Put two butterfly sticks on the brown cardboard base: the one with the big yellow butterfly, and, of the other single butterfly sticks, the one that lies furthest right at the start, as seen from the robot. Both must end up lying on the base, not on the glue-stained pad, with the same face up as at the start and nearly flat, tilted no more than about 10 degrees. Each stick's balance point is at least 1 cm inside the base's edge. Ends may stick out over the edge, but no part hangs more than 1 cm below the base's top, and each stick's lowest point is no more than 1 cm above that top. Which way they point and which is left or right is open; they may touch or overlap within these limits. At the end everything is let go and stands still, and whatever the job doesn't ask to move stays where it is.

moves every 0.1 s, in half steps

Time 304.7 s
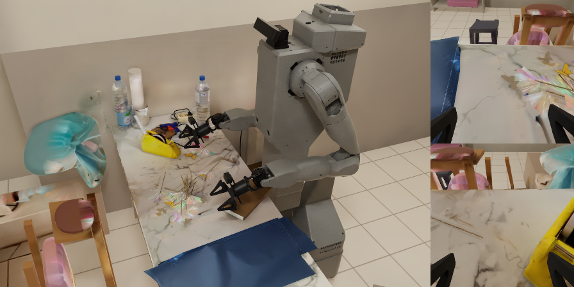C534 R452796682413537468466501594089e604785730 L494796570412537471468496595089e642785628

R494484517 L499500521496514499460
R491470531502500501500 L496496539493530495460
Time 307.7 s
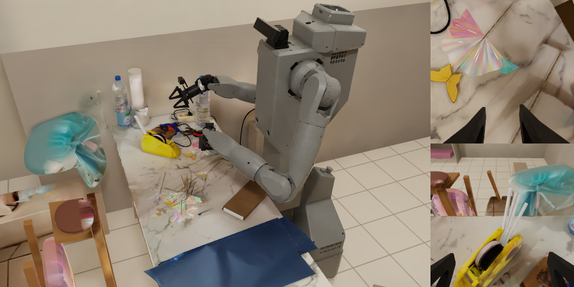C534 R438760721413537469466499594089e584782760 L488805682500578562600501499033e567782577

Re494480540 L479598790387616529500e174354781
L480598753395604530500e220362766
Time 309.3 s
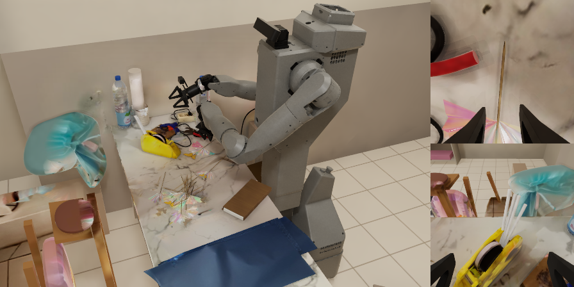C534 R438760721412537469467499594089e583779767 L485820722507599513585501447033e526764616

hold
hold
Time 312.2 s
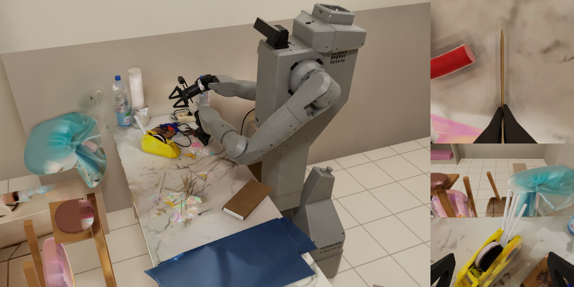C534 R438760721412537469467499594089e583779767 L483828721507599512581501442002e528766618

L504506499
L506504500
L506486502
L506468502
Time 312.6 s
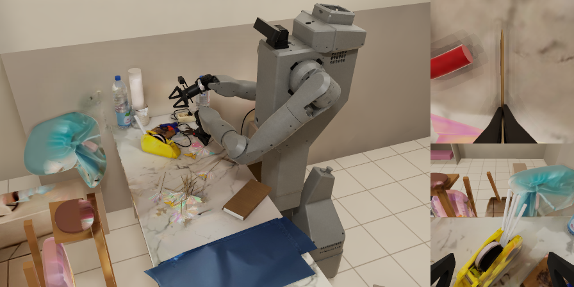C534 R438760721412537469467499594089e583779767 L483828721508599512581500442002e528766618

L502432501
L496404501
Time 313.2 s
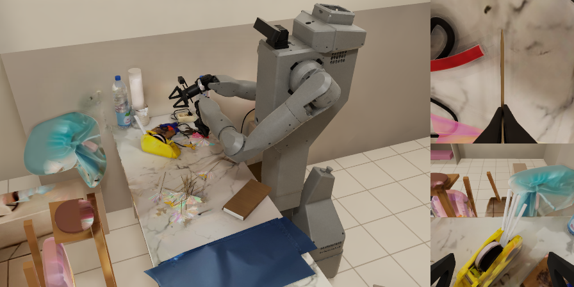C534 R438760721412537469467499594089e583779767 L484813721508599512580501441002e524761616

hold
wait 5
L511500476500498500499
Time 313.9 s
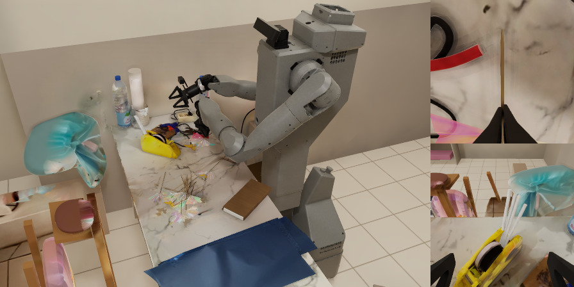C534 R438760721412537469467499594089e583779767 L484814721508599512581501441002e524762615

L520498452500494500499
L532498414499490502499
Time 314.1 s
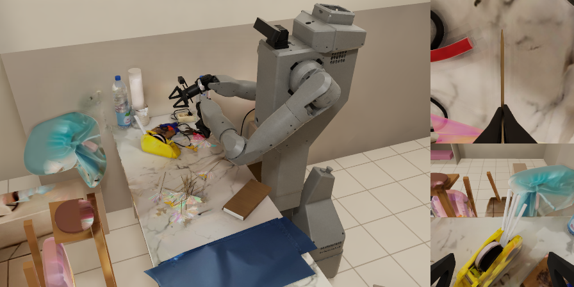C534 R438760721412537469467499594089e583779767 L485813718508599513582501443002e525762612

L540498389500486500499e520504380
L547496372500484500499e529500364
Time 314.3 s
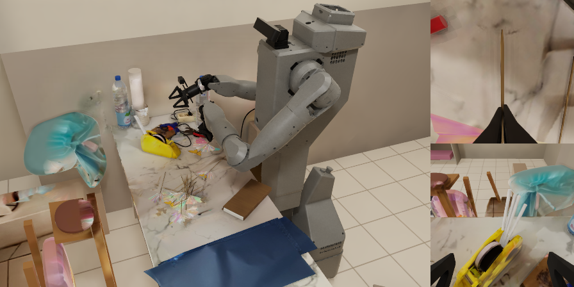C534 R438760721412537469467499594089e583779767 L491813706507599513585500447002e527764599

L550498363498482499499e541500359
L548492358499482502499e554498358
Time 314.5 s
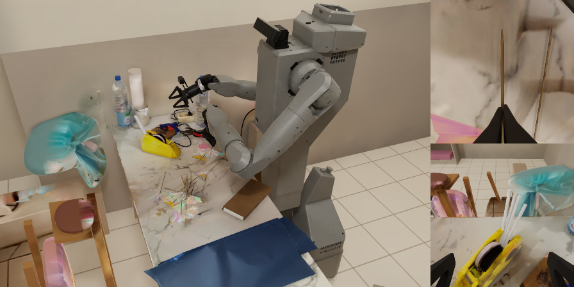C534 R438760721412537469467499594089e583779767 L495813696507599513587500452002e530764588

L554492352499482502499e568496355
L559492345500480500499e582494351
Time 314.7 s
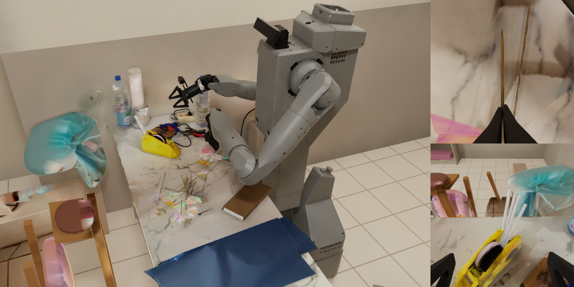C534 R438760721412537469467499594089e583779767 L498812685506599513589500455002e535763578

L561492339500478500499e595490350
L568494331500478500499e611486347
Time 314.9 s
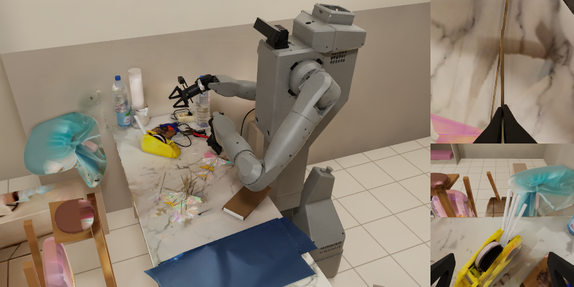C534 R438760721412537469467499594089e583779767 L502812675506599513592500460002e540763568

L573496324500476500499e629482345
L576494315500474500499e646476345
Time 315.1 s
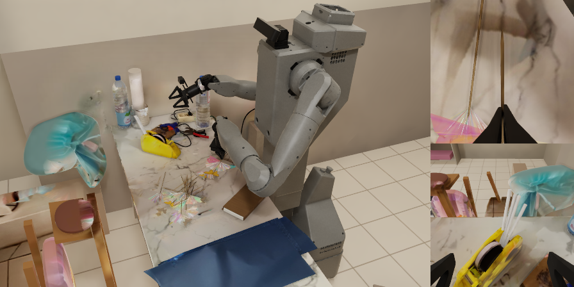C534 R438760721412537469467499594089e583779767 L505812666505599514593500464002e547762560

L581494308497474501499e663468345
L585496297497472501499e681460347
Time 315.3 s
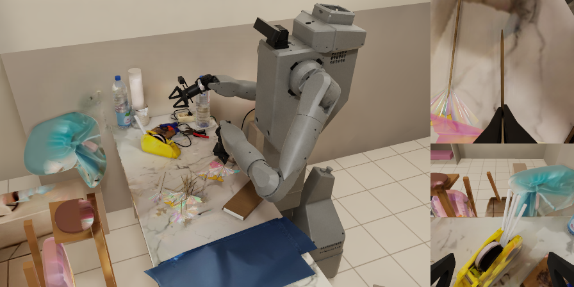C534 R438760721412537469467499594089e583779767 L509812656504599514595500469002e555761551

L589498290498472499499e700448349
L595502281498470499499e717438354
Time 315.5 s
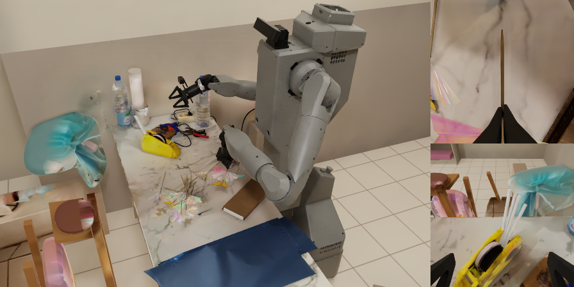C534 R438760721412537469467499594089e583779767 L512812646503599514596501474002e564759544

L601504271498470499499e732422359
L601514277498472499499e731416374
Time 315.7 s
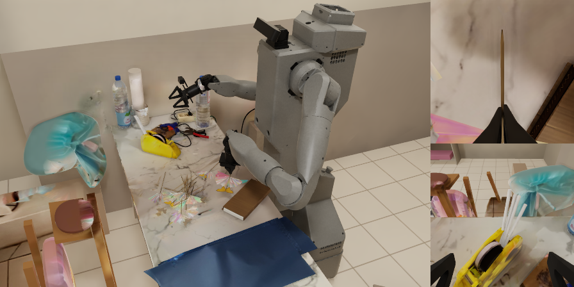C534 R438760721412537469467499594089e583779767 L515812636502599515598501479002e573757538

L601524281498472499499e728408388
L589540313496476499499e698424413
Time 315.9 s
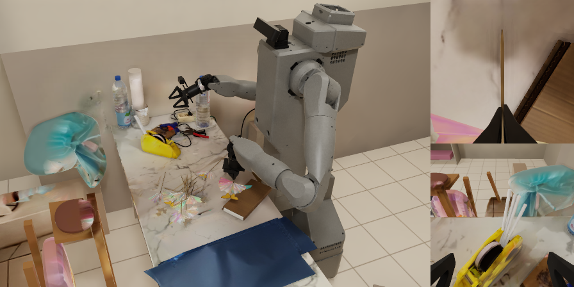C534 R438760721412537469467499594089e583779767 L519813627501599515599501483002e583754532

L578554345496482499499e666440437
L565550385496488499499e626456459
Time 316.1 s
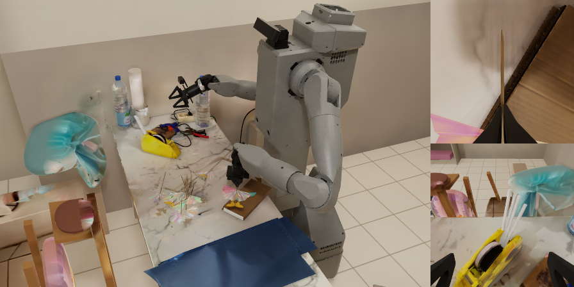C534 R438760721412537469467499594089e583779767 L523817616500599514599502488002e594750528

L550540427497492497499e583472477
L532522471
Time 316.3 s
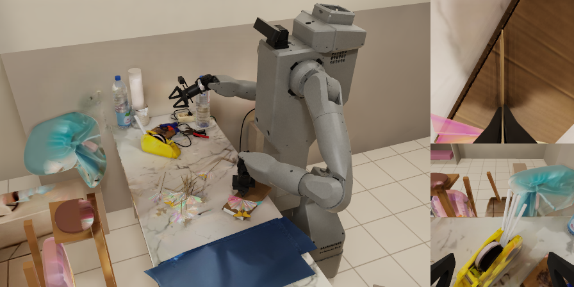C534 R438760721412537469467499594089e583779767 L528821608502599512600500491002e602747526

L505502504
L494496511
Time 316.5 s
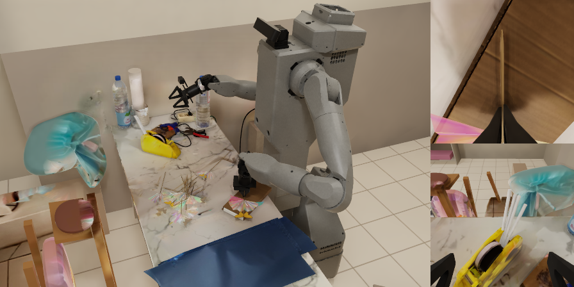C534 R438760721412537469467499594089e583779767 L529821608502599513600499491002e602748526

L496496505
L496496505
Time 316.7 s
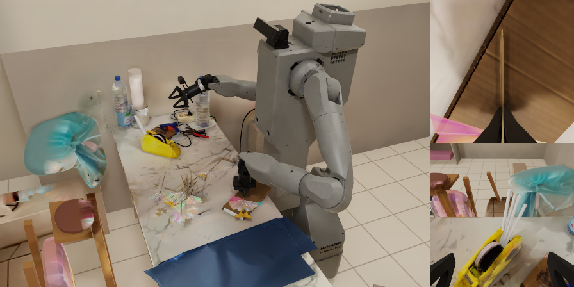C534 R438760721412537469467499594089e583779767 L529821608502599513600499491002e602748526

L496498505
L499498504
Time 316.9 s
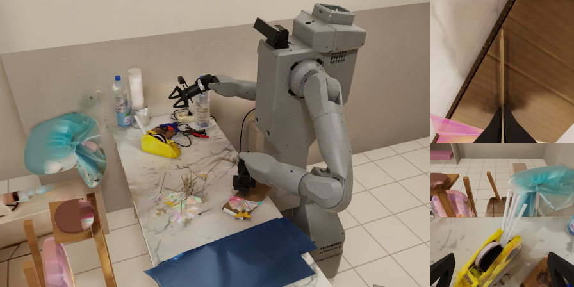C534 R438760721412537469467499594089e583779767 L529821609502599513600499491002e602748526

hold
hold
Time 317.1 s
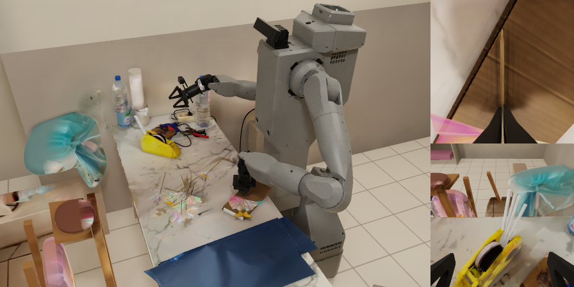C534 R438760721412537469467499594089e583779767 L529821609502599513600500491002e602748526

hold
hold
L498500499500500500531
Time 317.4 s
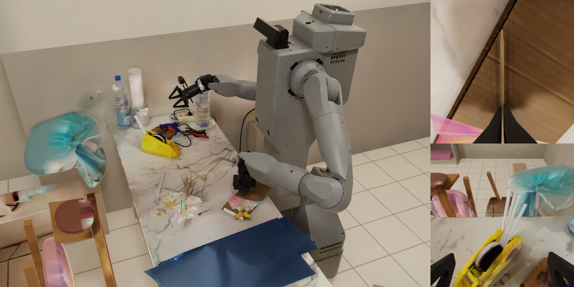C534 R438760721412537469467499594089e583779767 L529821609502599513600500490006e602748526

L500500500500500500531
L499482502500500500522
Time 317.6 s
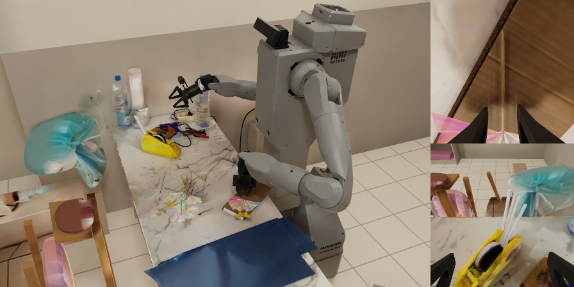C534 R438760721412537469467499594089e583779767 L528821609502599513600500490030e602748526

L497464503
L478446530500508500500
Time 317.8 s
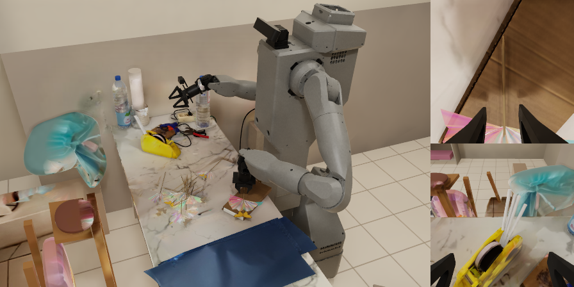C534 R438760721412537469467499594089e583779767 L528817610503599514599499489032e600748526

L462438557499514502500
L436452594501520504500e401556549
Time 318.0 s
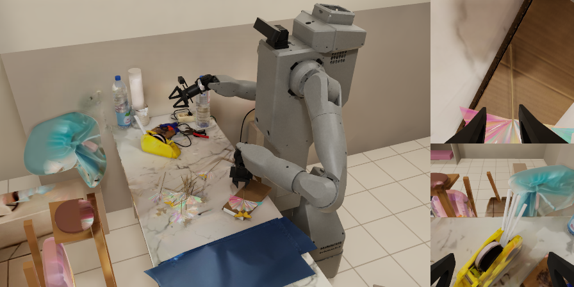C534 R438760721412537469467499594089e583779767 L524811615503599512599499484032e594750527

L428470621503524503500e380568571
L425490635504526499500e364568587
